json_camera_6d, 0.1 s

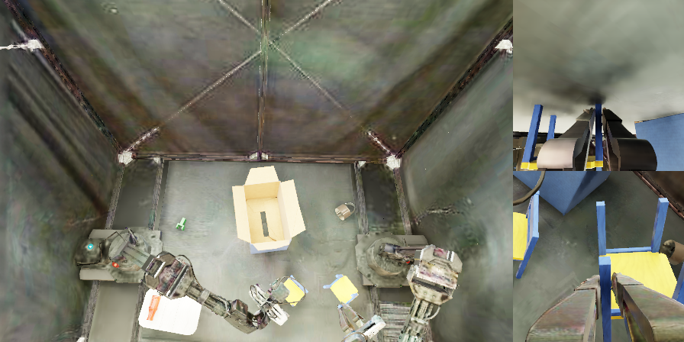R 262 417 962, -40 -59 70, 69 -70 -20, 7. L 80 439 1146, 46 -15 88, -72 -64 26, 7. Camera 1239, 1 -44 -90
{"right": {"position": [0.262, 0.417, 0.962], "rotation": [-0.606, -0.400, -0.688, 0.685, -0.701, -0.196], "gripper": 0.007}, "left": {"position": [0.080, 0.439, 1.146], "rotation": [-0.523, 0.753, 0.400, -0.720, -0.641, 0.265], "gripper": 0.007}}

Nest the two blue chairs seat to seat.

{"right": {"position": [0.243, 0.450, 0.956], "rotation": [-0.433, -0.443, -0.785, 0.735, -0.678, -0.023], "gripper": 0.000}, "left": {"position": [0.083, 0.441, 1.143], "rotation": [-0.528, 0.746, 0.405, -0.710, -0.650, 0.272], "gripper": 0.000}}
